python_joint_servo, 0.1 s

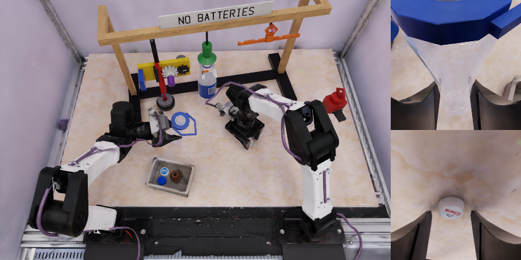R joints 28 120 85 -55 1 -17, 320 -147 17, 0 0 -100, 71 -70 0, 49. L joints -11 78 36 12 62 41, 292 107 148, 22 -95 -24, -96 -17 -22, 34. Camera -157 16 960, 49 4 -87, 1 -100 -4
right.servo_j([0.488, 2.090, 1.492, -0.961, 0.015, -0.296])
right.gripper.move(0.049)
left.servo_j([-0.190, 1.357, 0.620, 0.206, 1.085, 0.714])
left.gripper.move(0.034)

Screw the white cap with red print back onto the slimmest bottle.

right.servo_j([0.488, 2.090, 1.492, -0.960, 0.015, -0.296])
right.gripper.move(0.048)
left.gripper.move(0.000)
